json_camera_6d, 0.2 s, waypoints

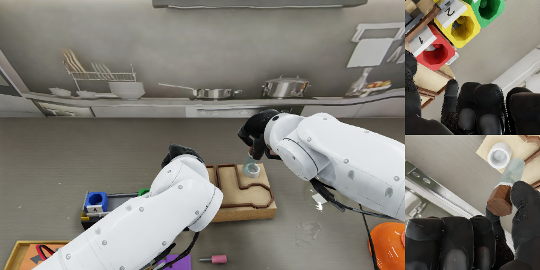R 124 34 720, -16 72 68, 8 69 -72, 20, tips -18 -132 176, -19 -170 174, -13 -137 112, 2 -131 102, 13 -132 90. L -40 120 706, -1 73 69, -8 -69 72, 56, tips -14 120 186, -14 191 185, 2 139 117, 13 138 107, 27 128 86. Camera 682, 1 -73 -68
{"right": {"position": [0.124, 0.034, 0.720], "rotation": [0.984, 0.055, 0.170, 0.085, 0.693, -0.716], "gripper": 0.020, "thumb": [-0.018, -0.132, 0.176], "index": [-0.019, -0.170, 0.174], "middle": [-0.013, -0.137, 0.112], "ring": [0.002, -0.131, 0.102], "little": [0.013, -0.132, 0.090]}, "left": {"position": [-0.040, 0.120, 0.706], "rotation": [-0.996, 0.049, -0.070, -0.084, -0.687, 0.722], "gripper": 0.056, "thumb": [-0.014, 0.120, 0.186], "index": [-0.014, 0.191, 0.185], "middle": [0.002, 0.139, 0.117], "ring": [0.013, 0.138, 0.107], "little": [0.027, 0.128, 0.086]}}

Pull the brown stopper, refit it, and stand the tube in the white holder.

{"right": {"position": [0.127, 0.030, 0.727], "rotation": [0.990, 0.024, 0.141, 0.086, 0.690, -0.719], "gripper": 0.000, "thumb": [-0.018, -0.132, 0.176], "index": [-0.019, -0.171, 0.174], "middle": [-0.013, -0.137, 0.112], "ring": [0.002, -0.131, 0.102], "little": [0.013, -0.132, 0.090]}, "left": {"position": [-0.041, 0.125, 0.712], "rotation": [-0.996, 0.050, -0.074, -0.088, -0.682, 0.726], "gripper": 0.060, "thumb": [-0.014, 0.120, 0.186], "index": [-0.014, 0.191, 0.185], "middle": [0.002, 0.139, 0.117], "ring": [0.013, 0.138, 0.107], "little": [0.027, 0.128, 0.086]}}
